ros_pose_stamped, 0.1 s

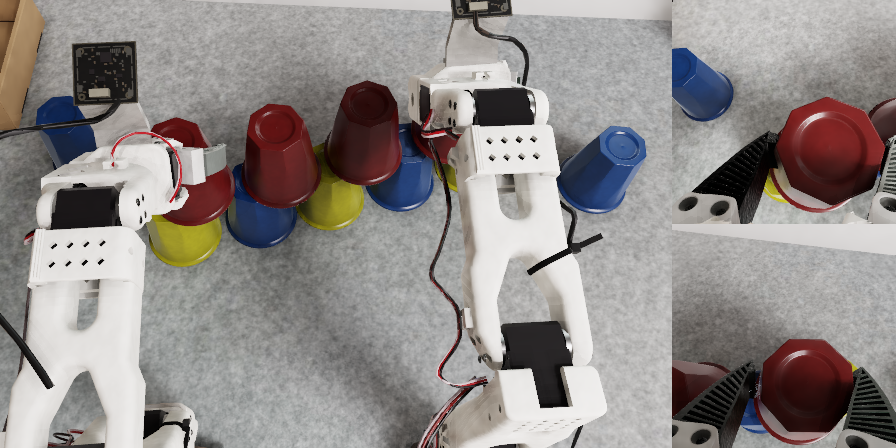R 303 -105 146, 67 5 -74, 8 -100 0, 53. L 239 126 140, 67 5 -74, 8 -100 0, 56. Camera -7 -4 559, 41 -1 -91, 1 -100 2
right_pose: {position: {x: 0.3033, y: -0.1046, z: 0.1457}, orientation: {x: -0.933, y: -0.036, z: -0.357, w: 0.013}}
right_gripper: {position: 0.0529}
left_pose: {position: {x: 0.2388, y: 0.1257, z: 0.1398}, orientation: {x: -0.932, y: -0.038, z: -0.359, w: 0.012}}
left_gripper: {position: 0.0564}

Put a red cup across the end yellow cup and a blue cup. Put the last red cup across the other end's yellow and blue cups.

right_pose: {position: {x: 0.3034, y: -0.1016, z: 0.1368}, orientation: {x: -0.934, y: -0.037, z: -0.356, w: 0.013}}
right_gripper: {position: 0.0122}
left_pose: {position: {x: 0.2376, y: 0.1247, z: 0.1297}, orientation: {x: -0.933, y: -0.038, z: -0.356, w: 0.012}}
left_gripper: {position: 0.0164}
